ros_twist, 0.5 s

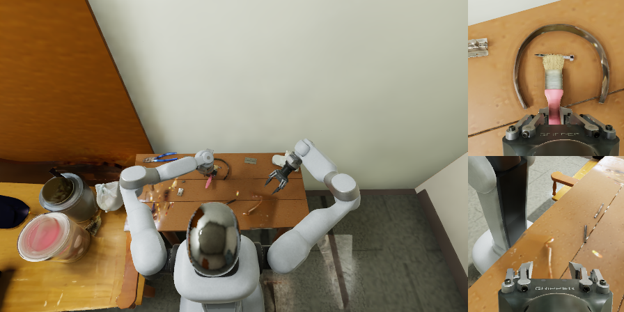R 411 -264 144, -41 57 -71, 81 58 -1, 56. L 559 56 26, 21 -8 -97, -28 -96 1, 18. Camera -175 -31 1391, 54 -3 -84, -3 -100 2

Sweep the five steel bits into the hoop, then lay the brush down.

right_twist: {linear: {x: 0.000, y: 0.000, z: 0.000}, angular: {x: 0.00, y: 0.00, z: 0.00}}
right_gripper: {position: 0.056}
left_twist: {linear: {x: -0.042, y: 0.004, z: 0.047}, angular: {x: 0.00, y: -0.02, z: 0.04}}
left_gripper: {position: 0.000}
